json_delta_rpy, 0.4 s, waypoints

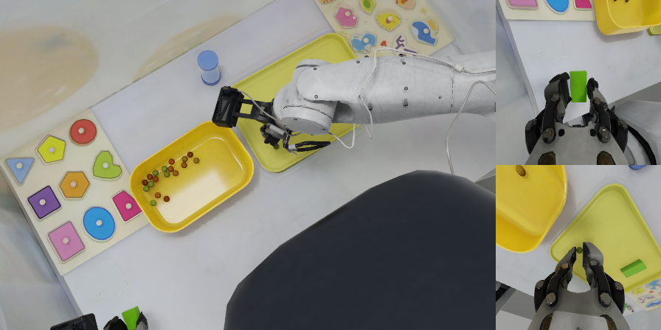R 390 -151 56, 20 18 -96, 68 -74 0, 11. L 210 257 92, 52 -40 -76, -21 -92 34, 30. Camera 191 24 1025, 16 -10 -98, -55 -84 0

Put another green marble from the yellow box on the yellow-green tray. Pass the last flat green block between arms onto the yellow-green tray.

{"right": {"position": {"x": -1.5, "y": -4.5, "z": -36.3}, "rotation": {"roll": -0.3, "pitch": 0.3, "yaw": 0.0}, "grip": 0.07}, "left": {"position": {"x": 10.9, "y": -38.1, "z": 14.2}, "rotation": {"roll": -12.0, "pitch": 3.2, "yaw": -1.2}, "grip": 0.15}}
